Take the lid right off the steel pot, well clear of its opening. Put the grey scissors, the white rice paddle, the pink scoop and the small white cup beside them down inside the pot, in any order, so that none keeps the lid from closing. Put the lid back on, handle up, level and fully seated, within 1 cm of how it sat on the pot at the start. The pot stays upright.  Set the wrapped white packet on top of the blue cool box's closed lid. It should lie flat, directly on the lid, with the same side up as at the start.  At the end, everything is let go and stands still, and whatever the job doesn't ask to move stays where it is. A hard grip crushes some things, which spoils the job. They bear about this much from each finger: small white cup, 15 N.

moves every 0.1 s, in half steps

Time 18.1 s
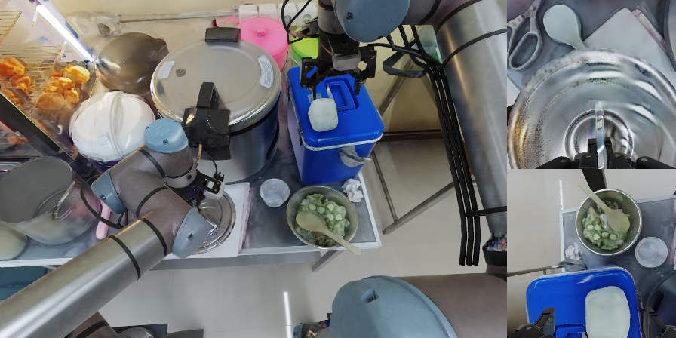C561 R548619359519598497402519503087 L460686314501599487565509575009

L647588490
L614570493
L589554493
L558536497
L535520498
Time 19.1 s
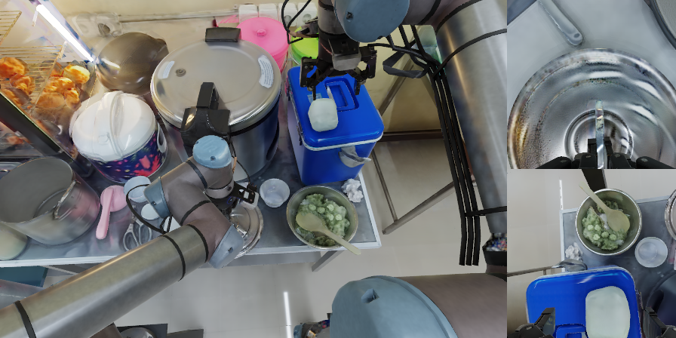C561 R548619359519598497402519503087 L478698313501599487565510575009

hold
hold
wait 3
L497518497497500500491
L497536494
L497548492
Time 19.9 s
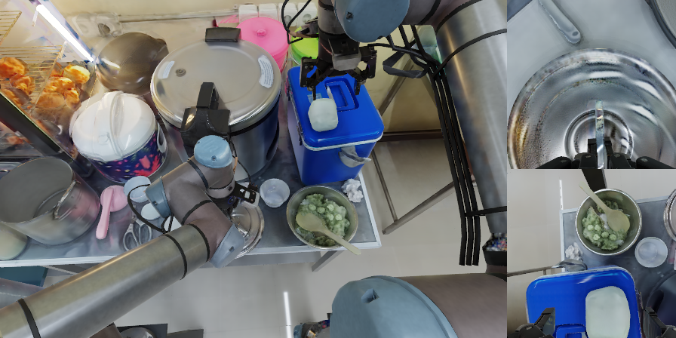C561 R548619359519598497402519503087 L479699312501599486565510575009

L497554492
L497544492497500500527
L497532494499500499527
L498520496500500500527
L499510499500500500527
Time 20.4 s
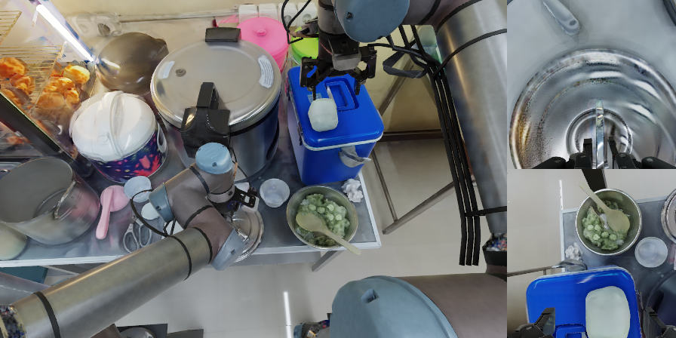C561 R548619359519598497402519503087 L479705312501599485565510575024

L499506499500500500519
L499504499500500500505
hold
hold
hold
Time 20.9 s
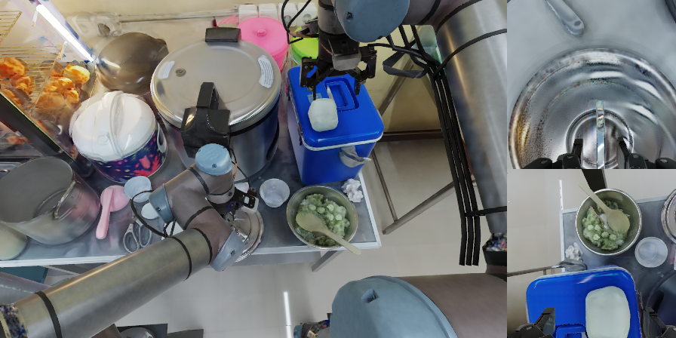C561 R548619359519598497402519503087 L479705311501599485565510575036

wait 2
L499480504
L497462506
L468444514506490503487
L440430523514480502487
L389430533526462508487
L347434542537446510490
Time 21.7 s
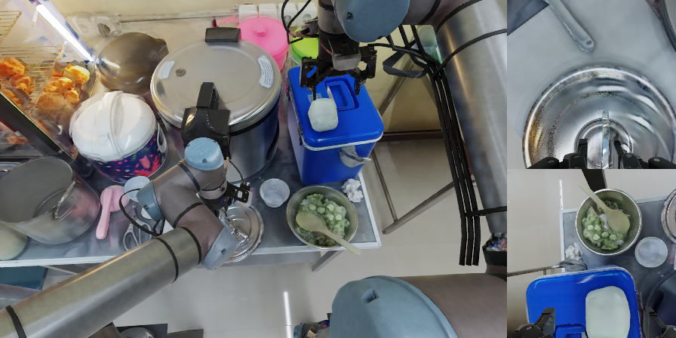C561 R548619359519598497402519503087 L472698314501600490559507580025

L310452546543434513500
L286466551548428513500
L274484553551424513500
L268498553553422514500
L269506552553422514500
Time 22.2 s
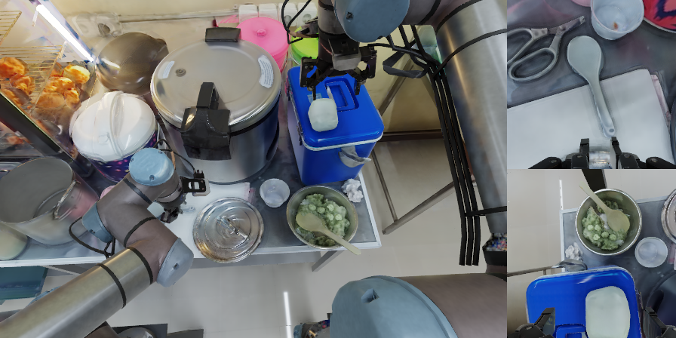C561 R548619359519598497402519503087 L441694322493599514526489596023

L271512550553424514500
L293512544546432513500
L314510539541438512500
L354508529533452509500
L387506523526462508500
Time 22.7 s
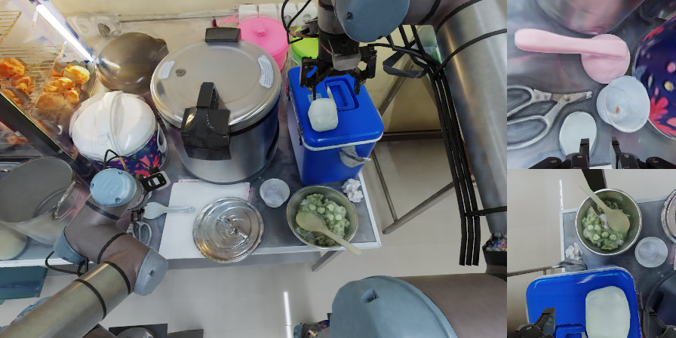C561 R548619359519598497402519503087 L412695328479593531495467594023

L425504515517476505500
L454502508510484501500
L475500504504492501500
L487500502
L493500502
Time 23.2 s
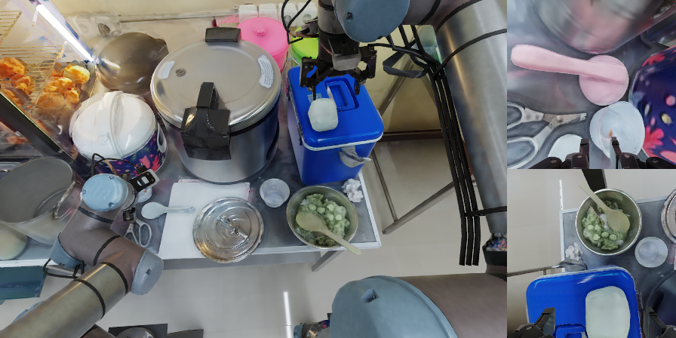C561 R548619359519598497402519503087 L405696330475590534488462592023

hold
hold
hold
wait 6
L499512504
L495524509
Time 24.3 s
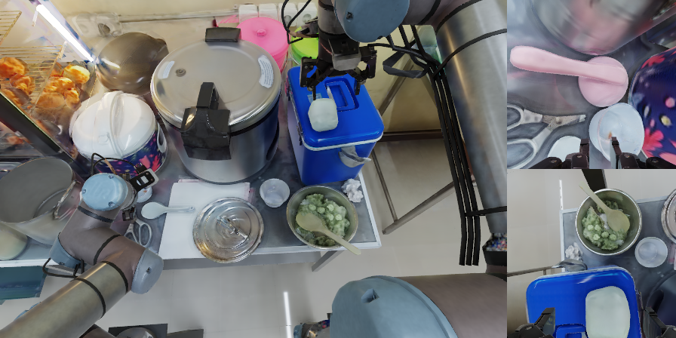C561 R548619359519598497402519503087 L404696330474590534487462592023

L488548519
L481572526
L477584528
L474588530
L477576525
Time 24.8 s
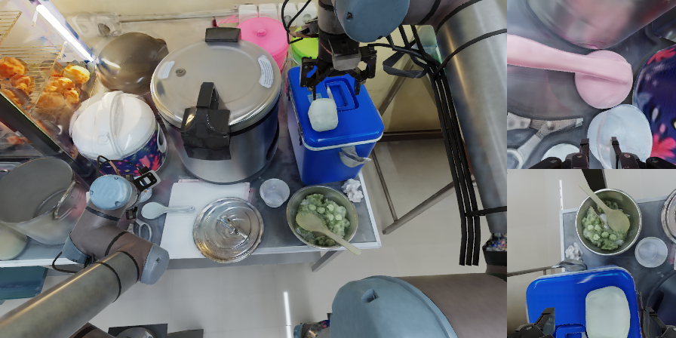C561 R548619359519598497402519503087 L402705334474590534487462591023

L481564520
L485546513
L489534509
L493520504500500500484
L497512500500500500484
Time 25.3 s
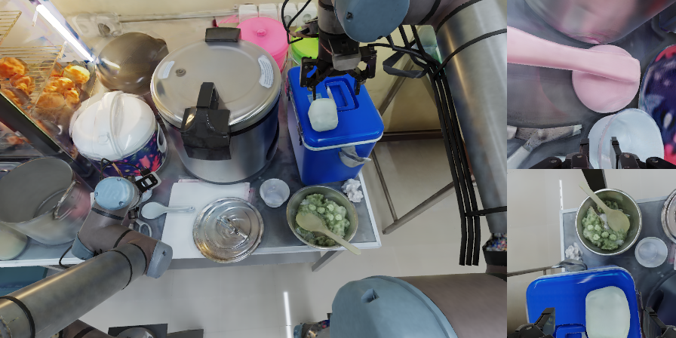C561 R548619359519598497402519503087 L400712337474590535488461591023

L499506499500500500484
L500504497
L498502496500500500495
hold
hold
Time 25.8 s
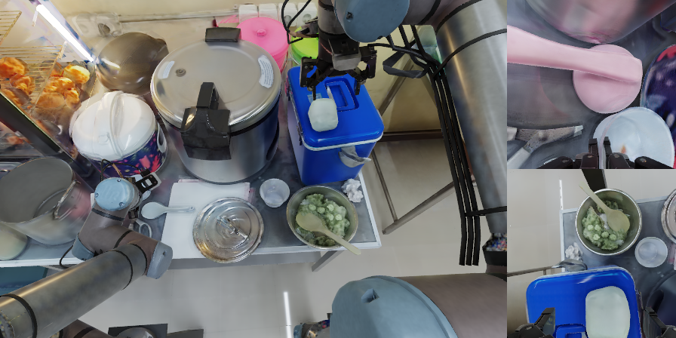C561 R548619359519598497402519503087 L400713336474590535488461591007

hold
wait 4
L501486501
L503472497
L510454495500494500500
L518438492499488499500
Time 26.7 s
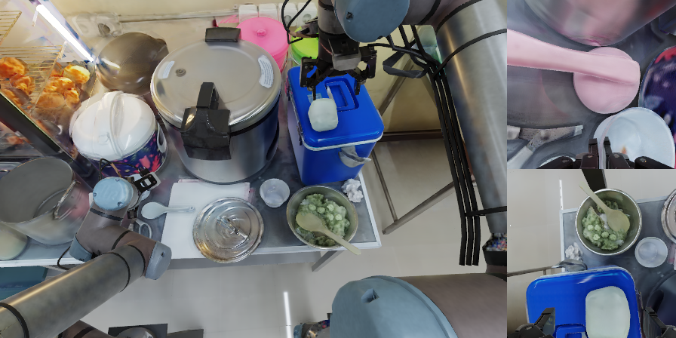C561 R548619359519598497402519503087 L400710336474590534487462591007

L527404489497472497500
L534374485494456497500
L524338484491442495500
L512310481490430496500
L488294481489424495500
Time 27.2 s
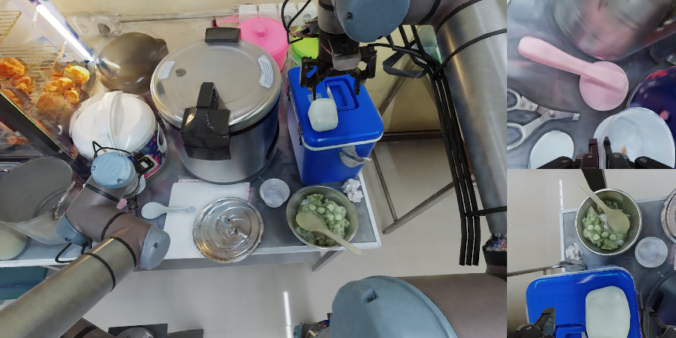C561 R548619359519598497402519503087 L404691334469592525465465587007

L467284480489420495500
L424302475487418493500
L389320472487418493500
L349366467487418493500
L321404465487416493500
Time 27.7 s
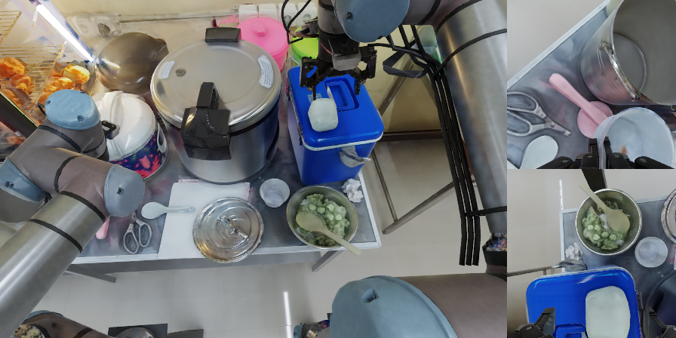C561 R548619359519598497402519503087 L392663331466594505431472567007

L301450463487416493500
L290480463487416493500
L290502463487418493500
L291516465487422493500
L315520468489430495500
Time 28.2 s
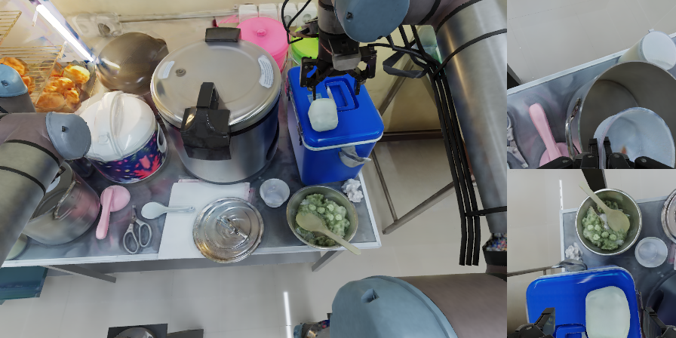C561 R548619359519598497402519503087 L361659326471595485409478534007

L335520471491438495500
L372518478493452496500
L400514483494462497500
L436510489496476499500
L462506494499486499500
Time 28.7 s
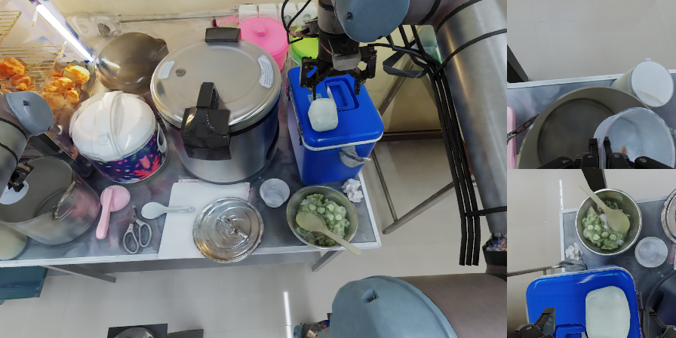C561 R548619359519598497402519503087 L343662323478594475403480512007

L479504496499492499500
L490502499
L494502500
hold
hold
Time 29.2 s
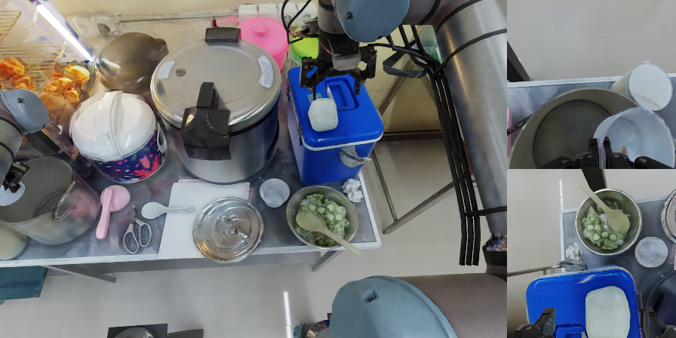C561 R548619359519598497402519503087 L341662322479594474402481509007

hold
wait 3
L499516499
L496530499
L491568497
L487600496
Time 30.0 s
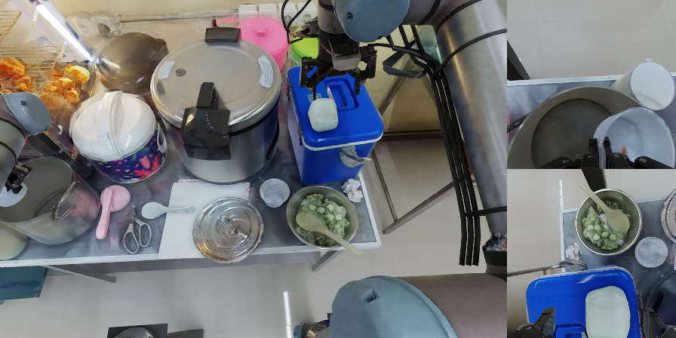C561 R548619359519598497402519503087 L340665322479594474402481509007

L481638493
L477668492
L476676491
L476678491
L481656491
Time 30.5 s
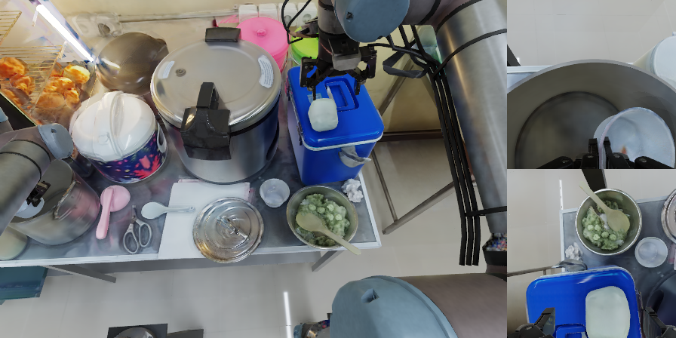C561 R548619359519598497402519503087 L337689322479594474402481509007

L486636489
L491604489
L495580490
L498552493499500501515
L498534496499500501515
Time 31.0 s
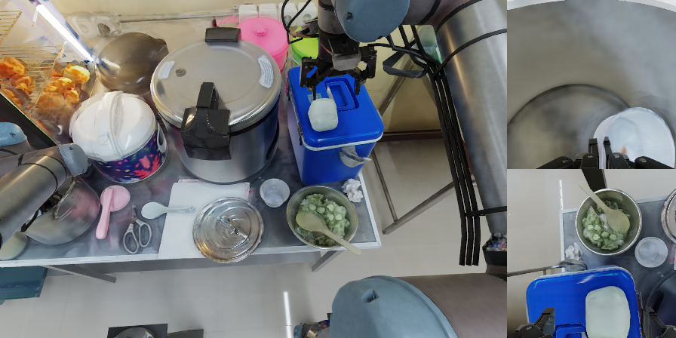C561 R548619359519598497402519503087 L336704321479594474402481509007

L498518496499500501515
L500510497500500500515
L500506497
hold
hold
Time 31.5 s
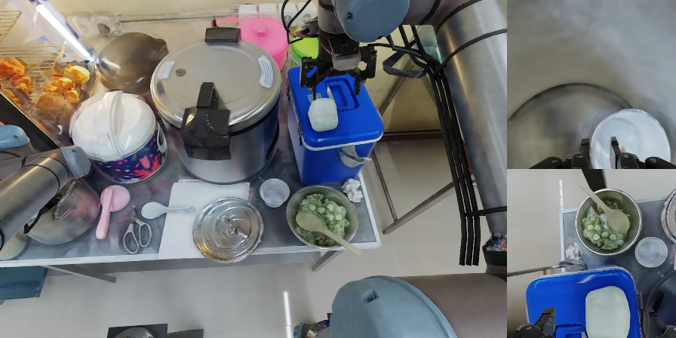C561 R548619359519598497402519503087 L336706321479594474402481509022

hold
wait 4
L503480506
L507462510
L510424510496528504500
L512392508492556509500
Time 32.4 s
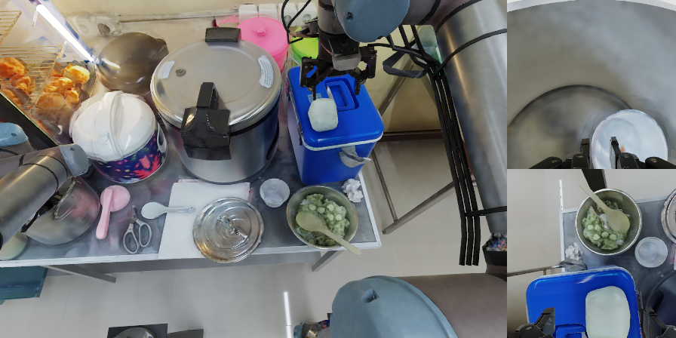C561 R548619359519598497402519503087 L336702321478594474403481512022

L514360500488594513500
L515338493484622517500
L526328478481642520500
L536324471481652523500
L560336457479658525524
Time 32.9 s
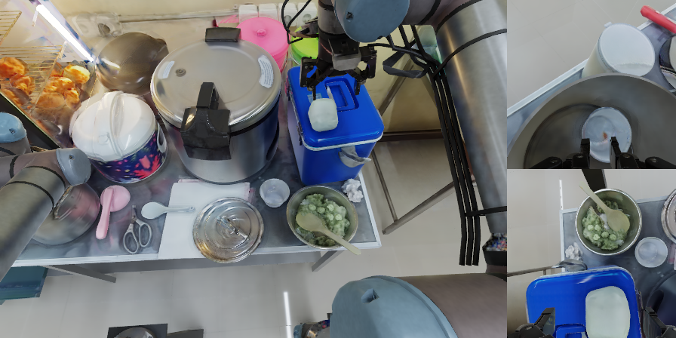C561 R548619359519598497402519503087 L340679319458590487430477568022

L579348448479660525524
L609384438478662526524
L628416429478662526524
L644468430478662526512
L652510432478662526500
